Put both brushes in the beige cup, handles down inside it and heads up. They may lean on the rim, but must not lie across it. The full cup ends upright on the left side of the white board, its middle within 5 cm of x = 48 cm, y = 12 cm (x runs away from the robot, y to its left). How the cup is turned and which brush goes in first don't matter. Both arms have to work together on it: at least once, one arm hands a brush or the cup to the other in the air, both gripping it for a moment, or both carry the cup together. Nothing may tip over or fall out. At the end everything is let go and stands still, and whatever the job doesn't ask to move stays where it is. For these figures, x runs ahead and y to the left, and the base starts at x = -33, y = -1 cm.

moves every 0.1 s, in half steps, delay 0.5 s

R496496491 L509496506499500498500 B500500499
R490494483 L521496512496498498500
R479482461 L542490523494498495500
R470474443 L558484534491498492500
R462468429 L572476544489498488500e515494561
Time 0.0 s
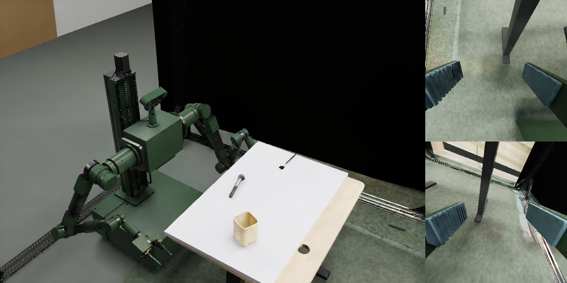C534 R447882567575538446454470416086e320893624 L581882717545584470440503420086e528895770 E500523

R459464421 L581472549488500487500e513492565
R456462418 L576474548488500487500
R455460416 L567478543489498488500
R455462416 L545486531492498493500
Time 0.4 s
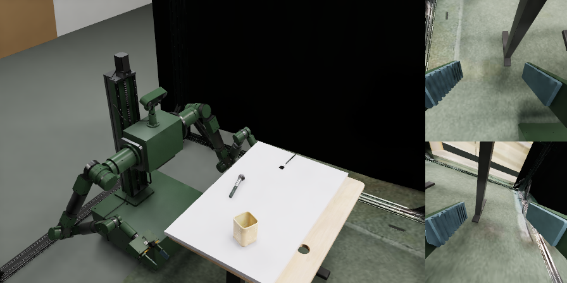C534 R443877559575537446454470416086e316889616 L588879720548580465440502420086e530894775 E500523

R456462418 L530492520
R460466425 L516498511
R463470433 L506502508
R475480453 L502502503
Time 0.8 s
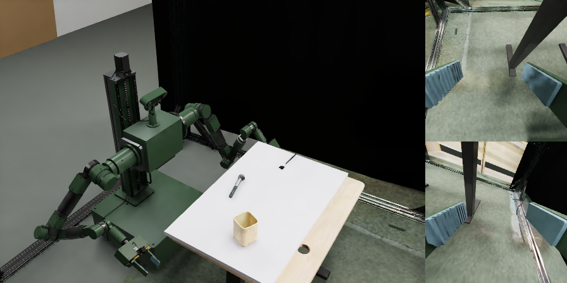C534 R434869542575537446454471416086e306876602 L603873729555572458439501421086e532893784 E500523

R486488471 L502502503
R494496489 L501504504
R498502497 L501504504
R500504500
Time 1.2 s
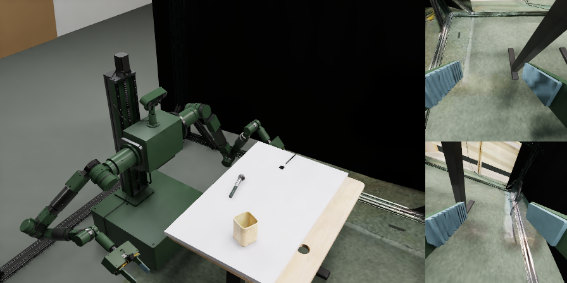C534 R425861526575537446455470416086e298863594 L607873731555571457439500421086e533892787 E500523

hold
hold
hold
R502488499e499484498 L501486502e496488501
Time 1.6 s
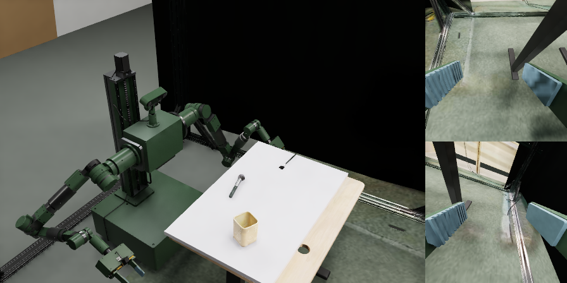C534 R423859523575538446455470416086e295858592 L607872731556571457439500421086e533892787 E500523

R502474499e499470498 L500472500e496474501
R500468500e501464504 L502466499e490464503
R500462500e500460507 L500462500e487460502
R500464500e500462503 L500464500e491464502
R499468498e500462507 L500466500e487462502
R500464500e502460509 L500464500e485460504
R500464500e501462504 L500464500e491462502
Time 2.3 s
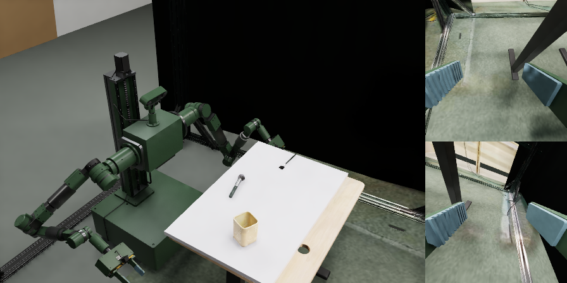C534 R424855522575538446455470416086e295854591 L607868731556571457439500421086e534888787 E500523

R500466500e502462509 L500464500e484462502
R500464500e502458509 L500462500e484458505
R500464500e501460504 L500464500e488462504
R500466500e502462509 L500466500e482462503
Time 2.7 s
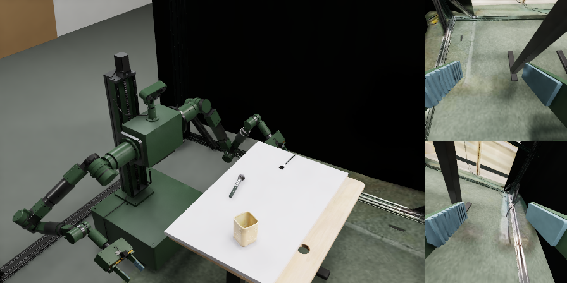C534 R423848522575538446455470416086e295847591 L607861731556571458439500421086e534881787 E500523

R500464500e503460510 L500464500e481458501
R500466500e502460506 L498464501e487462502
R500464500e500462503 L498464501e491464502
R500468500e502462506 L500466500e487464502
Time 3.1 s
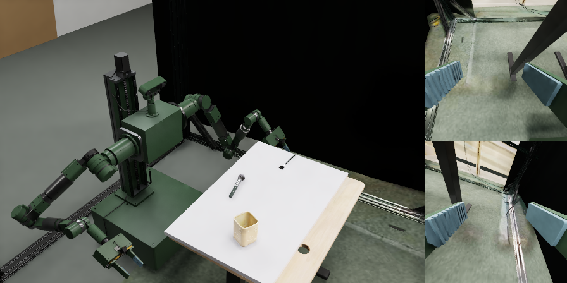C534 R423841522575538446455470416086e295840591 L607854732556571458440500420086e534875787 E500523

R500464500e502460506 L499464498e485460504
R500466500e503460510 L500464500e481458504
R500462500e504458512 L500462500e478456504
R500464500e503460508 L500464500e482460503
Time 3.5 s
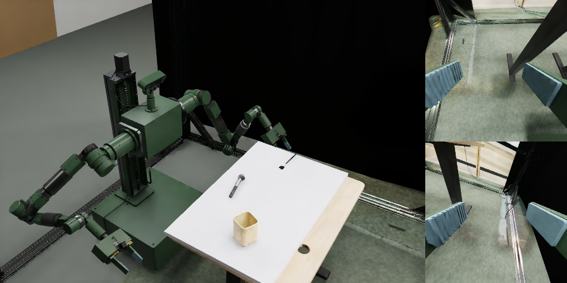C534 R423834522575538446455470416086e295833591 L607848731556571458439500421086e534867787 E500523

R500464500e501460504 L500464500e488462501
R501466502e502462509 L500466500e482462503
R501464502e503458508 L500464500e482458503
R500464500e502460506 L500464500e487460502
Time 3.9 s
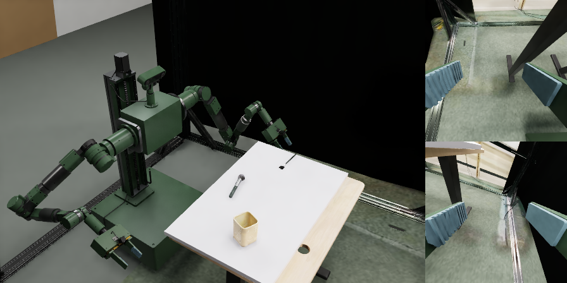C534 R423827523575538446455470416086e295826591 L607840731556571457439500421086e535861787 E500523

R500466500e503462510 L500464500e482460503
R500464500e503458510 L500462500e481456504
R500466500e502460506 L500464500e485460504
R500464500e502462503 L500464500e490464503
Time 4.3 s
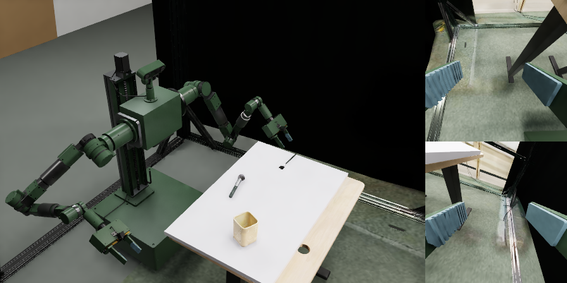C534 R423820523575538446455470416086e295819591 L607833732556571458439500420086e534853787 E500523

R500466500e502462506 L500466500e484462502
R500464500e503458508 L500464500e482460503
R500464500e501460504 L498464501e488462504
R500466500e503462508 L499464498e482462503
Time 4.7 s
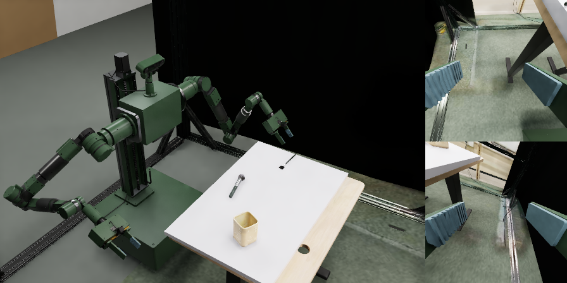C534 R423813523575538446455470416086e295812591 L607826731556571458439500421086e534846787 E500523

R500464500e503458508 L500464500e482458503
R500464500e502460506 L500464500e487462502
R502466499e503462508 L500466500e481460501
R500464500e503458510 L500462500e480458503
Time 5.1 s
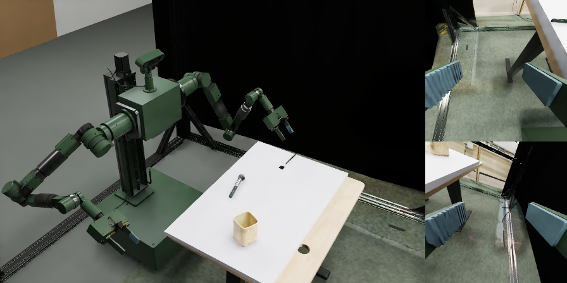C534 R423806522575538446455470416086e295805591 L607819732556571458439500420086e534840787 E500523

R500464500e503460508 L500464500e485460504
R500468500e503460510 L500466500e478460504
R500464500e503458510 L498464501e478456504
R500464500e503460508 L500464500e482460503
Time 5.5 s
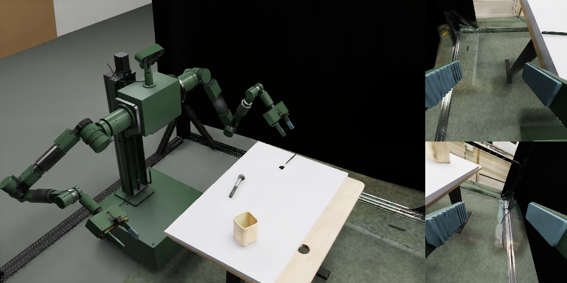C534 R423799523575538446455470416086e295799591 L607812731556571457439500420086e535833787 E500523

R500464500e501460504 L500464500e488462501
R500466500e503462508 L500464500e482462503
R500464500e503458508 L500464500e481458504
R500464500e502460506 L500464500e485462504
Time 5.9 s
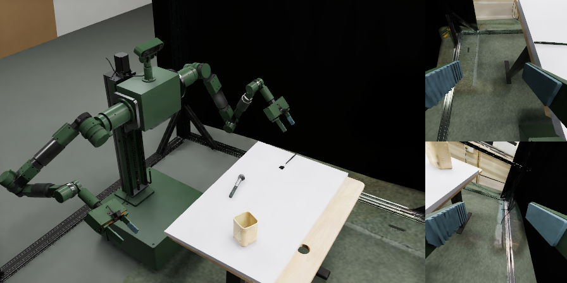C534 R423792523575538446455470416086e295791591 L607805731556571457439500421086e535826787 E500523

R500474500e503468510 L500472500e480468503
R500484500e503478510 L500484500e481478504
Re504490512 Le478490504
Re504494512 Le475492503
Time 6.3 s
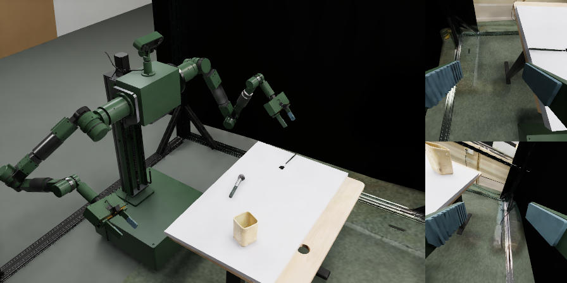C534 R423785522575538446455470416086e295785591 L607798731556571457439500420086e535819787 E500523

Re504494512 Le475492503
Re504492512 Le475492503
Re504492512 Le475490503
Re505494514 Le476490505
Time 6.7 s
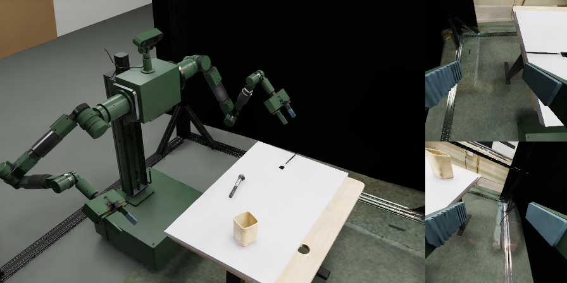C534 R423782522575538446455470416086e295781591 L607795732556571458439500420086e535815787 E500523

hold
hold
R500506500
R500506500
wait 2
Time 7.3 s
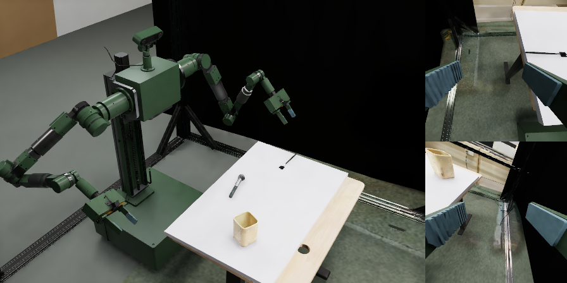C534 R423781523575538446455470416086e295780592 L607794731556571457439500421086e534814787 E500523

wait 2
B504504500
B508507500
B511510500
B514512500
B514513500
B515513500
B515513500
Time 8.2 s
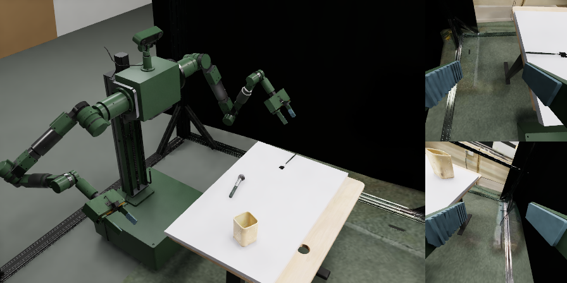C534 R424782523575538446455470416086e296780592 L607794731556571457439500421086e534814787 E500523

B515514500
B514514500
B514514500
B514513500
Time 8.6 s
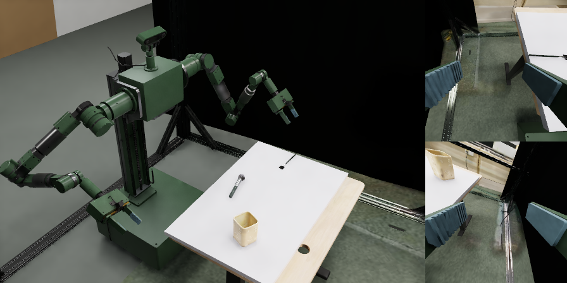C534 R428782523575538446455470416086e300780592 L612794732556571457439500421086e539814787 E500523

B515513500
B515513500
B515513500
B515513500
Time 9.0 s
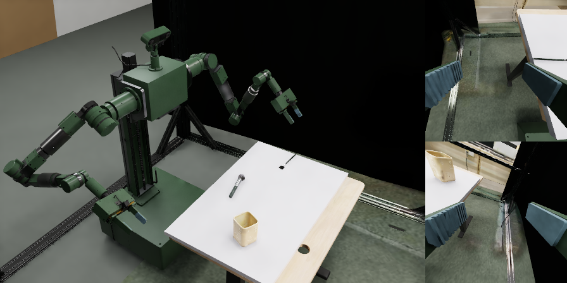C534 R433782524575538446455470416086e305780593 L617794732556571457439500421086e544814788 E500523

B514513500
B514513500
B514513500
B514513500
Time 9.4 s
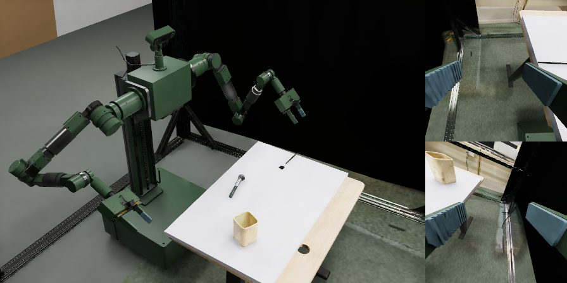C534 R438782524575538446455470416086e310780593 L622794733556571457439500421086e549814788 E500523

B515513500
B515514500
B515514500
B515514500
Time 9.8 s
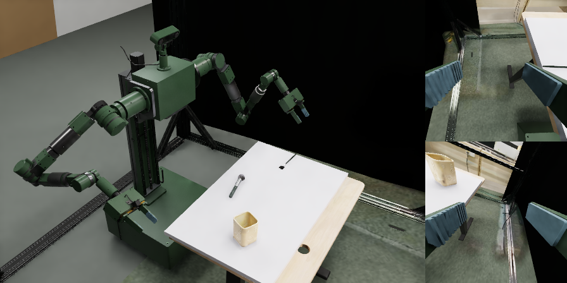C534 R443782524575538446455470416086e315780594 L627794733556571457439500421086e554814789 E500523

B514513500
B514513500
B514513500
B514513500
